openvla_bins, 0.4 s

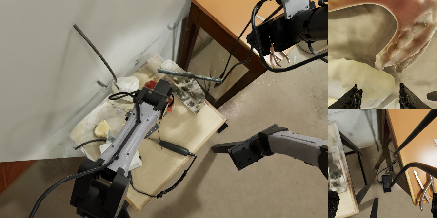R 251 -189 510, -22 -26 94, 88 -46 8, 94. L -99 65 756, -35 30 88, 62 79 -2, 40. Camera 775, 0 -20 -98

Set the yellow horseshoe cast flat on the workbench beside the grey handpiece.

128 128 128 128 128 128 255 127 127 129 129 127 127 79
